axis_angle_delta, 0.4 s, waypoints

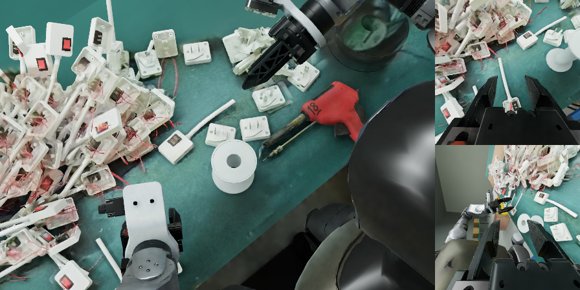R 278 -52 162, -2 94 -35, 34 -32 -88, 46. L 240 152 62, 57 -29 -77, -49 -87 -4, 48. Camera 63 165 770, 27 -20 -94, -62 -78 -1

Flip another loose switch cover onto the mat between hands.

right rotation: -0.52 -0.64 0.57 0.1; gripper: 4.6
left position: 5.1 -5.1 0.1; rotation: 0.15 0.16 -0.98 27.8; gripper: 4.8
